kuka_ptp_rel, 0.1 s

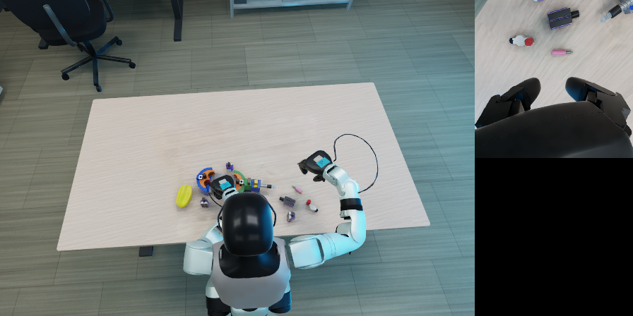R joints -28 -64 -2 12 -31 -36 27, 299 -246 174, 0 1 -100, 70 72 0, 29, tips -11 63 126, -11 100 124, -47 42 56. L joints -39 0 -41 20 95 72 -39, 300 73 42, 1 0 -100, 98 20 1, 0, tips 8 77 122, 8 84 125, 46 40 54. Camera -112 27 1105, 47 -1 -88, -5 -100 -2

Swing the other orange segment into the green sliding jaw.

R: GRIP(34.4)
L: PTP_REL {A1 -0.69, A2 1.05, A3 -0.48, A4 -1.47, A5 2.40, A6 0.27, A7 -4.08}
